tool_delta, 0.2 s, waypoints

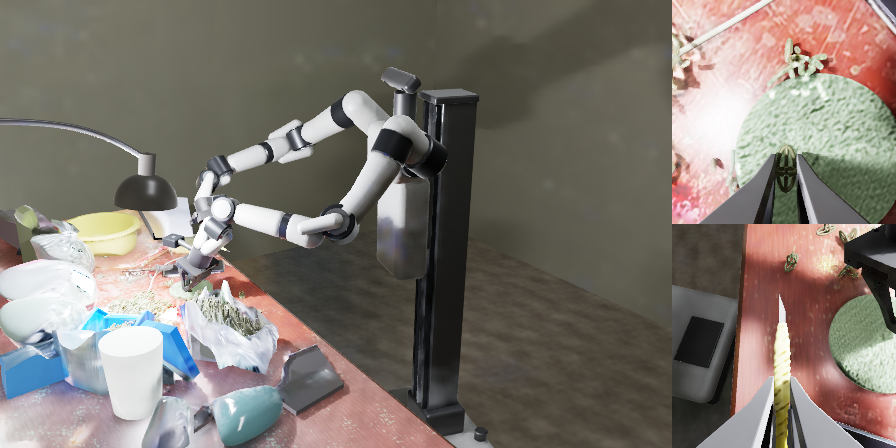R -318 732 1850, 37 73 -58, -85 0 -53, 10. L -385 801 1722, -41 88 23, 48 0 88, 13. Base. Camera 824, 0 34 94, 100 0 0

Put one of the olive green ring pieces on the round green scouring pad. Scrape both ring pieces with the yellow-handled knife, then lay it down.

R500500500500500500490 L500500500500500500516
